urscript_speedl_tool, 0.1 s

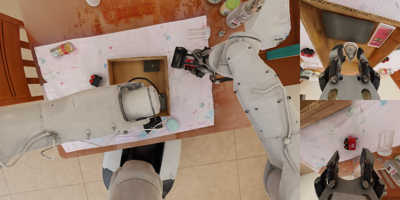R 182 625 68, -17 98 4, 23 0 97, 65. L -26 622 -65, 2 100 -4, -97 1 -26, 39. Camera 706, 0 99 -13, 100 0 0

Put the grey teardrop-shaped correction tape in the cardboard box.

speedl(in_tool([0.000, 0.000, 0.000, 0.00, 0.00, 0.00]), a=5) # right
rq_move(115) # right
speedl(in_tool([-0.014, -0.028, 0.030, 0.08, 0.07, 0.23]), a=5) # left
rq_move(255) # left
